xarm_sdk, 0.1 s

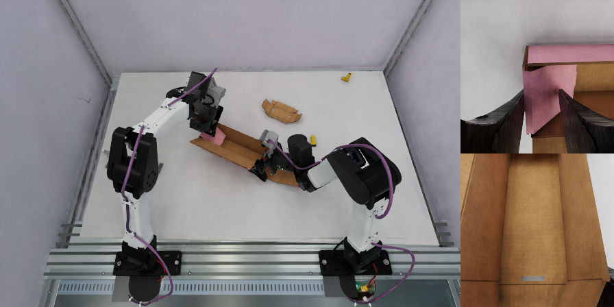R 338 -30 22, 45 83 -34, 88 -47 1, 80. L 427 130 73, 36 -27 -89, -46 -88 8, 36. Camera -167 21 946, 50 4 -87, 0 -100 -4
right.set_servo_cartesian([338.4, -30.1, 21.7, 178.1, -70.2, 63.6])
right.set_gripper_position(800)
left.set_servo_cartesian([427.4, 129.9, 72.7, 174.8, -26.4, -25.4])
left.set_gripper_position(357)

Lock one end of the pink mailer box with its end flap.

right.set_servo_cartesian([338.2, -29.6, 23.2, 178.2, -70.2, 63.6])
right.set_gripper_position(791)
left.set_servo_cartesian([428.4, 134.0, 65.9, 175.8, -25.6, -25.9])
left.set_gripper_position(361)
